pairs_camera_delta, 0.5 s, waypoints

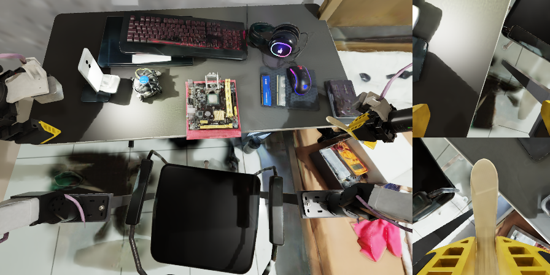R 449 -27 502, -34 14 93, 63 -70 34, 17. L -369 -56 389, 21 20 96, 39 88 -27, 94. Camera 547, 1 -29 -96

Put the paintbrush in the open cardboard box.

R: position x=+151 y=+44 z=+11 rotation rx=-1.3 ry=+1.5 rz=+11.5 grip=-5 | L: position x=+0 y=+0 z=+0 rotation rx=+0.1 ry=+0.0 rz=+0.0 grip=+1
